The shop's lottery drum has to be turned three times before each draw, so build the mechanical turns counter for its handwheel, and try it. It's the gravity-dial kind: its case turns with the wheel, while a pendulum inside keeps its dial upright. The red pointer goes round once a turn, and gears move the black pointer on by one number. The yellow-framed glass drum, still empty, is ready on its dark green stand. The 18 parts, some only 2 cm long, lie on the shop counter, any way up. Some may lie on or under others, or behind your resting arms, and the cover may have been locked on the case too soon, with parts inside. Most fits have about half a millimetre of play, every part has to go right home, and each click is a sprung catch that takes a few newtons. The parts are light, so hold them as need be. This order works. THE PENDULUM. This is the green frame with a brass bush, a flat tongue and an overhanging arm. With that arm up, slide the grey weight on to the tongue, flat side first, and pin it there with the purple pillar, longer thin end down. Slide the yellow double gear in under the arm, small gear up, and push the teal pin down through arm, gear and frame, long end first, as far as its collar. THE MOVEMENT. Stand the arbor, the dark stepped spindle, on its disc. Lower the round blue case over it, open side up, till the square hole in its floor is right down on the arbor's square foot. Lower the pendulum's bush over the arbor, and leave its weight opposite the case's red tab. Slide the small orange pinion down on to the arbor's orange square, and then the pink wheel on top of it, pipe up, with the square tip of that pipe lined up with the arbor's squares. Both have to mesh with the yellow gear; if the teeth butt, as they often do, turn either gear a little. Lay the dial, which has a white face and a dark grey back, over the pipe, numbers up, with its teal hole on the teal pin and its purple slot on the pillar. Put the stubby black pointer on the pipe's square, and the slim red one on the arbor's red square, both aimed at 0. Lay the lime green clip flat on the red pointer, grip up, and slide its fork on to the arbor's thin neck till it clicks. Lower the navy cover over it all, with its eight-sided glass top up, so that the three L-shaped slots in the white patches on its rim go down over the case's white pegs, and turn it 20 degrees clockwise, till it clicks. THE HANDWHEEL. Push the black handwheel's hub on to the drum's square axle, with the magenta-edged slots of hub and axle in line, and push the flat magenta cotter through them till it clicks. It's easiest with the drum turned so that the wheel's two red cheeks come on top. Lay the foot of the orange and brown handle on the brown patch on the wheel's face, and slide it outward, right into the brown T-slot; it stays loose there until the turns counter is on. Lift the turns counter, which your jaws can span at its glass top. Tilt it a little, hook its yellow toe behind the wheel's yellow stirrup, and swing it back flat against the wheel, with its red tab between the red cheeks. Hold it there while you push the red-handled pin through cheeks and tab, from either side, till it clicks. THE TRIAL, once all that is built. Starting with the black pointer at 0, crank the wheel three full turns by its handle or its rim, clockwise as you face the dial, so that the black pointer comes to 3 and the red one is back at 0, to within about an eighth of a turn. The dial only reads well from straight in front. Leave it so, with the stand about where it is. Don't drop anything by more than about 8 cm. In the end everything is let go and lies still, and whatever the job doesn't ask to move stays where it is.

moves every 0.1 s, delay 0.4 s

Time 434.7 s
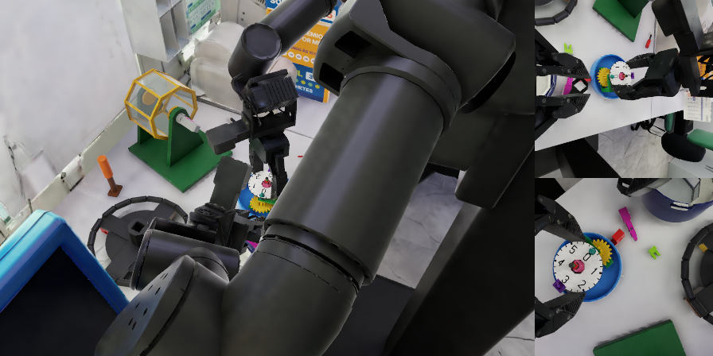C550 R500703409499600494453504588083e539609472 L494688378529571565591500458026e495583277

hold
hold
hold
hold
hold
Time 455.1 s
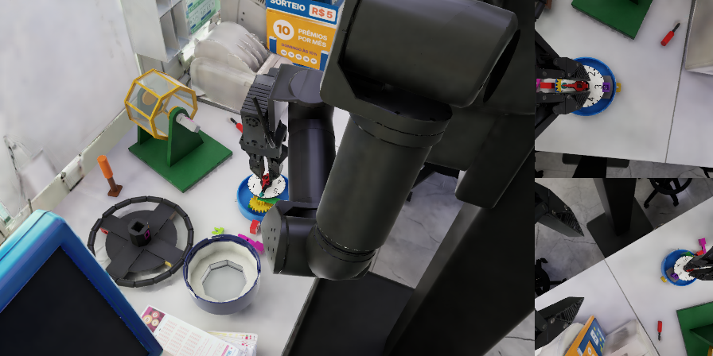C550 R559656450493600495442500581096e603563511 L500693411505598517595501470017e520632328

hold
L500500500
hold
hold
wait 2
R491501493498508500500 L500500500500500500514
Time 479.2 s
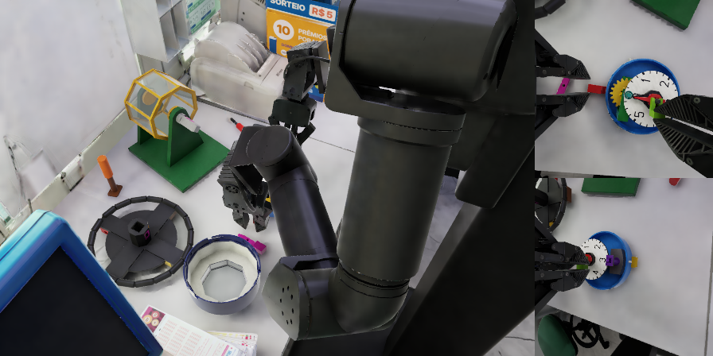C550 R509692414486593465593501464008e587625472 L492710389505598518595500470024e524627307

R499501500
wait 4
L501499503505502498500
L502498506509504496500
L499498503509503497500
L499498504509503497500
L501498505510504497500
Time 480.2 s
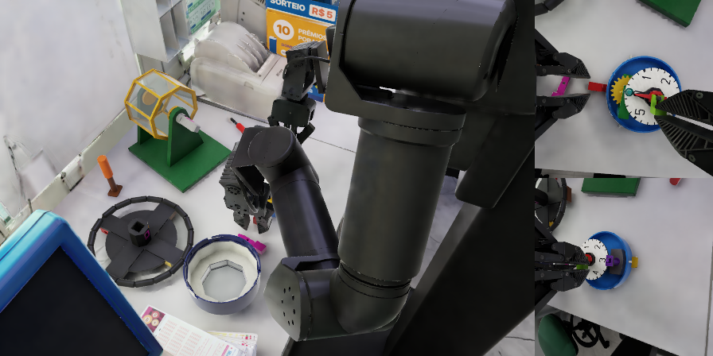C550 R509692414486593465593501464008e586625472 L494711389507598519595499469027e524627306

L499500502508503498500
L499501501508503497500
L500501505510503496500
L497502502509502497500
L497502499504501499480
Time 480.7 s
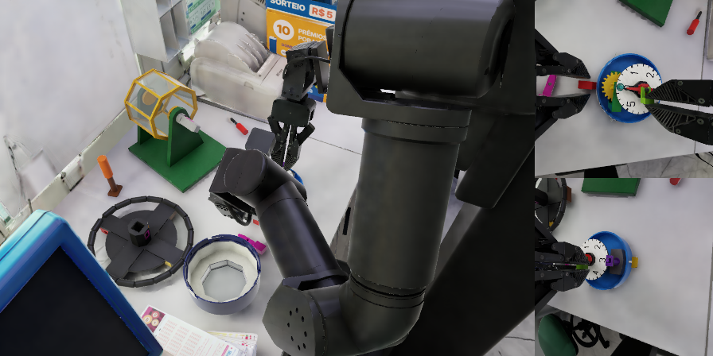C550 R509692414486593465593501464008e586625472 L495710393515593535592500462027e525624300

L497501498500500500480
L499499501500500500486
L500499501500500500493
L500499501500500500493
L500499501500500500493
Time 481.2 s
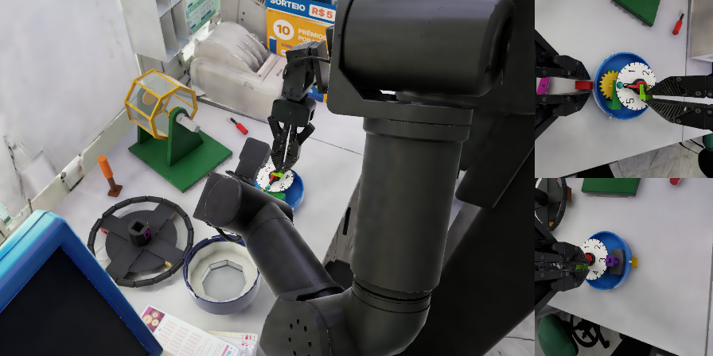C550 R509692414486593465593501464008e586625472 L496710394521587545591500458021e525623297

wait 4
R500500500502500499494
R500500500504500498494
R499500499505500498494
R499500499505500499494
R499499499505500499494
R500499500505500498494
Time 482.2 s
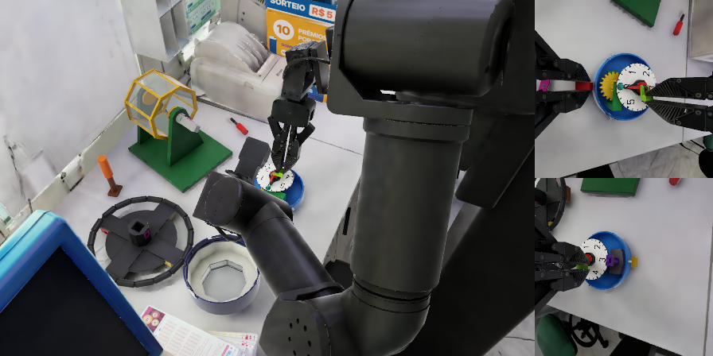C550 R509692414487593467593500464008e585625471 L495710394521587545591500458014e525623297

R499499500503500499494
hold
hold
hold
R497499501
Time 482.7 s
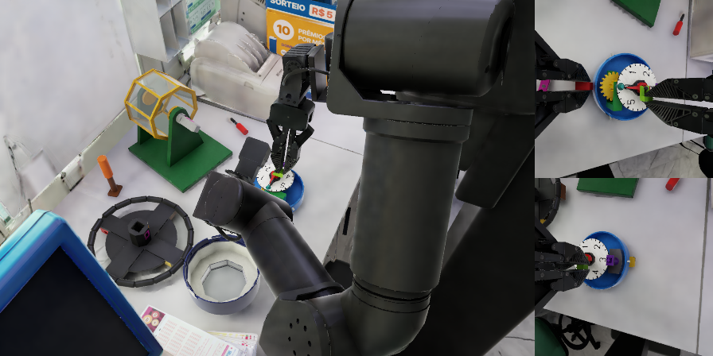C550 R509692414490596474593500464008e579626470 L495710394521587545591500458014e525623297

R496499501
R495499502
R494499502
R493499503
R493499503
R492500504e492497505
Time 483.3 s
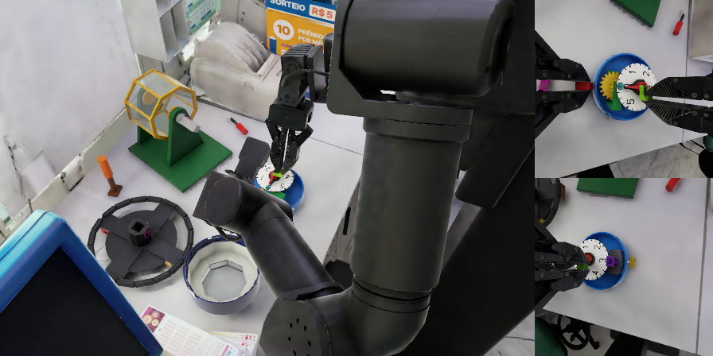C550 R508692414490596475593500464008e577626470 L495710394521587545591500458014e525623297

R500500500500500500494
R500500500500500500494
hold
hold
hold
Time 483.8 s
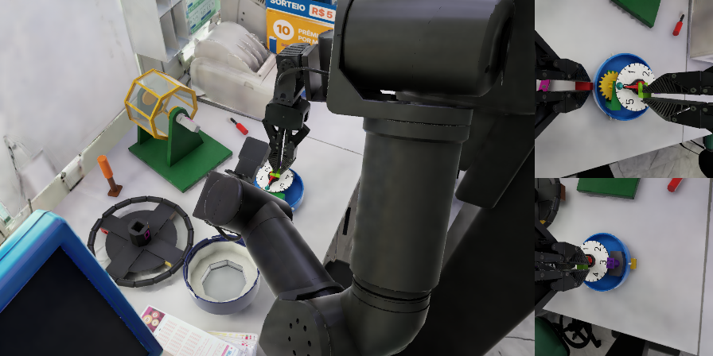C550 R507692413491596474593499464008e576625470 L495710394521587545591500458014e525623297

hold
R500500500500500500514
R501500499500500500507
R501497499
R500494499
R498492500
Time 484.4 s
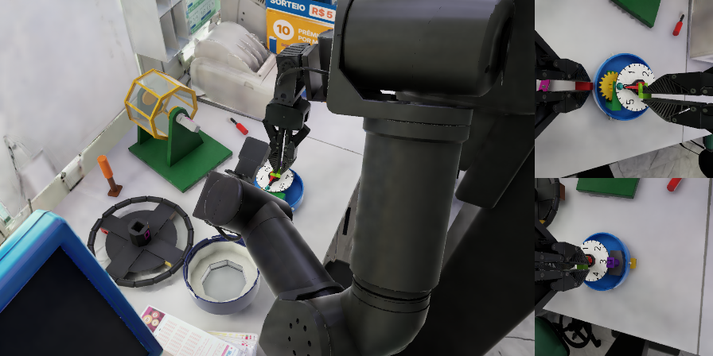C550 R507692413491596473593498464008e575625471 L495710394521587545591500458014e525623297

R496492501
R494495502500500501523
R493497503500500501523
R494498503500500501517
R494500502500500501507e493497504
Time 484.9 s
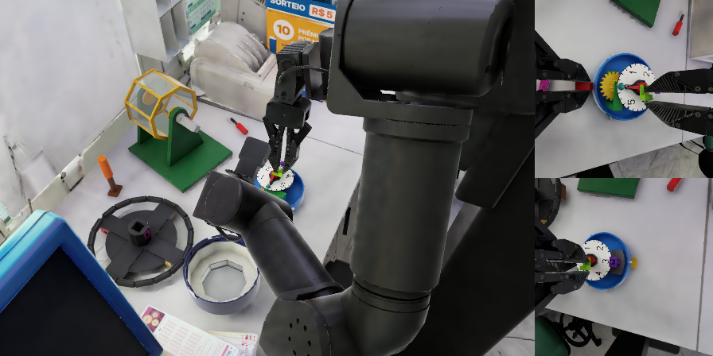C550 R508691413492596473593498464014e574625471 L495710394521587545591500458014e525623298

R493501502e493497504
R494503504
R497505502
R499503500
R500504499
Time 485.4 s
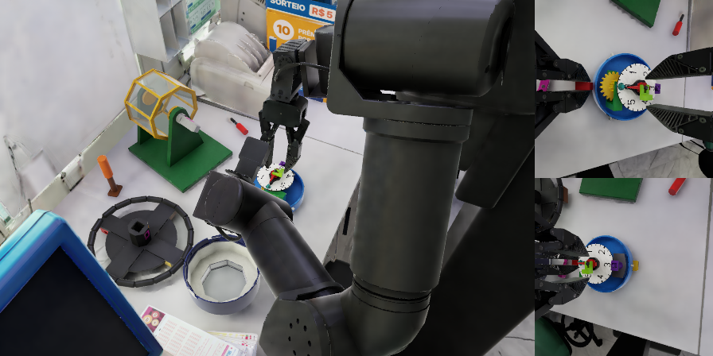C550 R506690414492596473593498464037e573624472 L495710394521587545591500458014e525623298

R500505499
R500505500
R500500500
R500500500
hold
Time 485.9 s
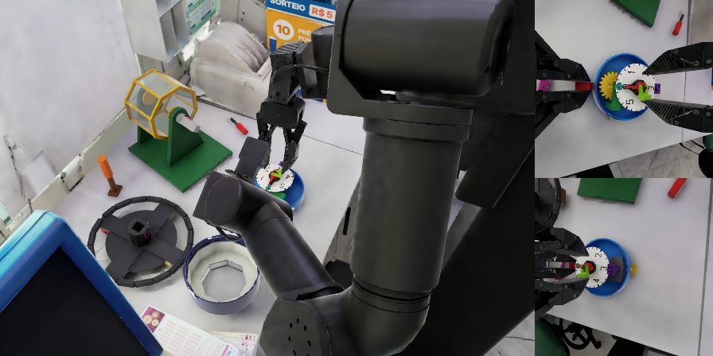C550 R504692414491596473593499464038e573624472 L495710394521587545591500458014e525623298

hold
hold
R501499500
R501498500
R503498498
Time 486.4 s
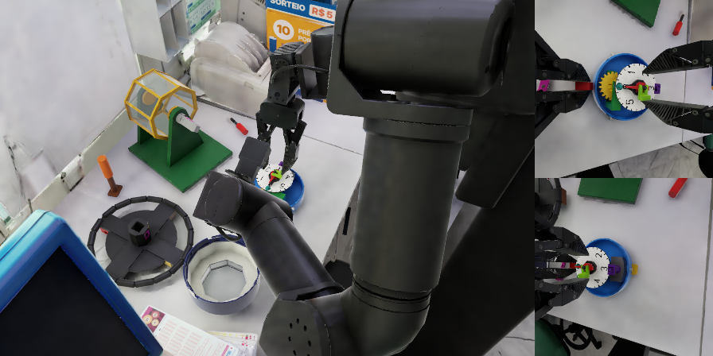C550 R504692414491596473593499464039e573624472 L495710394521587545591500458014e525623298

R505499496
R504499496
R503501497
R501502498
R500503499
R500503499
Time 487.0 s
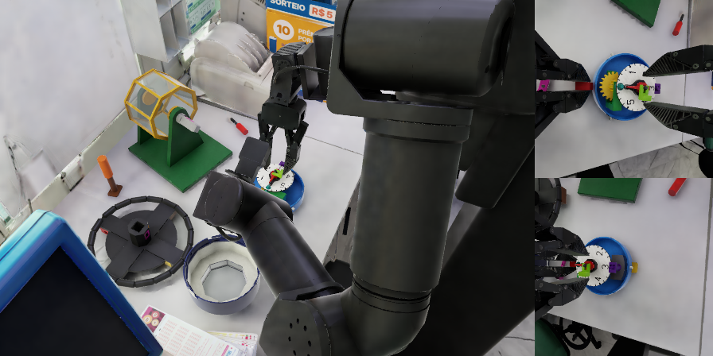C550 R505692414491596474593499464039e573624472 L495710394521587545591500458014e525623298

R499502499
R499502499
hold
hold
hold
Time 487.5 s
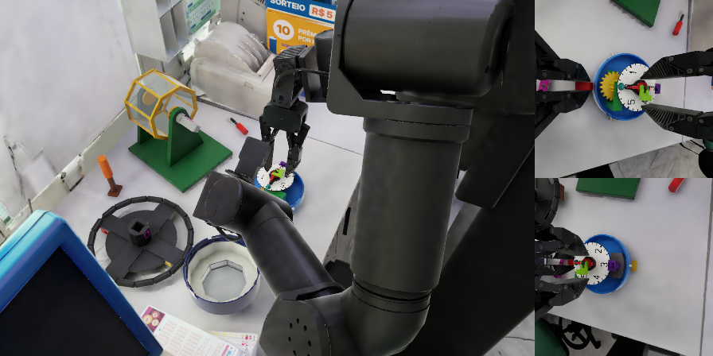C550 R506693413491596474593499464038e574625471 L495710394521587545591500458014e525623298

hold
R497501500
R495502501
R496502502
R496500502
R495499502
R494499502
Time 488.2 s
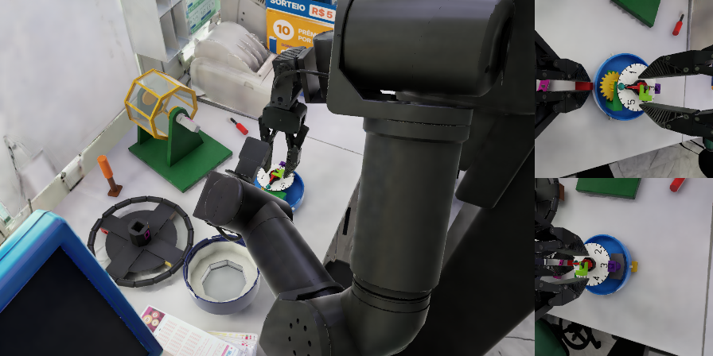C550 R505694413491596473593499464038e574625471 L495710394521587545591500458014e525623298

R495499502
R495499503
R493499503
R492499504
R494499504
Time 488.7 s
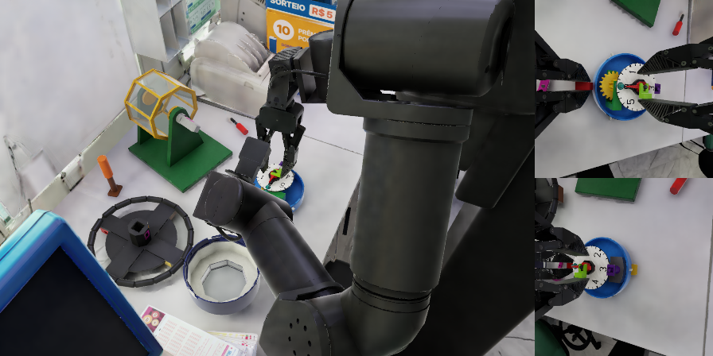C550 R504695414491596473593498464038e573625471 L495710394521587545591500458014e525623298

R497499502
R497499502
R497499502
R497499502
R498499502
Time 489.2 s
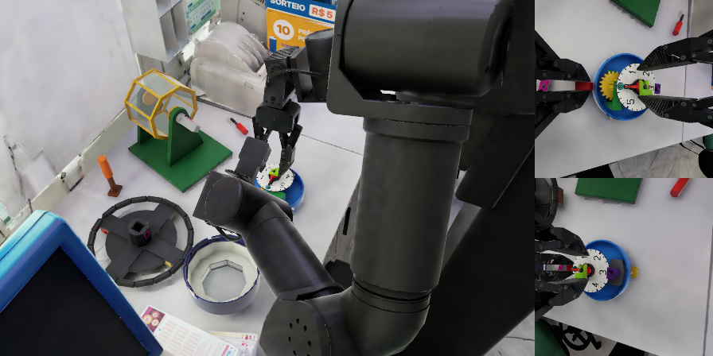C550 R502695414492596473593498464038e572625471 L495710394521587545591500458014e525623298

R498499501
R498499501
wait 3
R502495501 L500501499500500500514
R506490501 L500501499500500500514
R508479504 L500501499500500500511
R508472507
R502476514 L496488492
R500483519 L492475486
R499486523 L489468483
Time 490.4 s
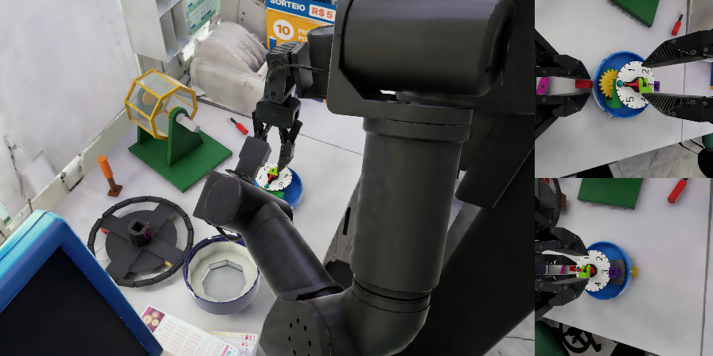C550 R502691415490596474593500463038e572624472 L496710395521586546591500458024e525622297

R500492514 L494480489
R499493516e501488517 L491482489498500501500
R500491522e502484522 L488475487496500501500
R493487531 L482469486496500503500
R497492519 L487479492498500503500
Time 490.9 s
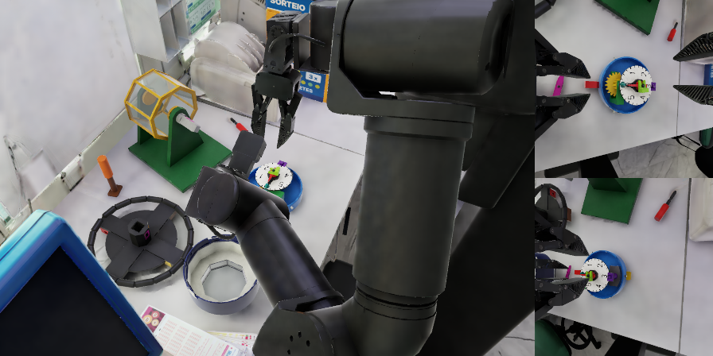C550 R501680424490596474593500464038e571619480 L493701390521587546591500458027e524619292

R502497506 L486481491498500503500
R505501498e498493507 L484477486496500503500
R505502498e497492508 L478472483495500504500
R504501500 L485481490497500502500
R505502498 L482486488497500503500
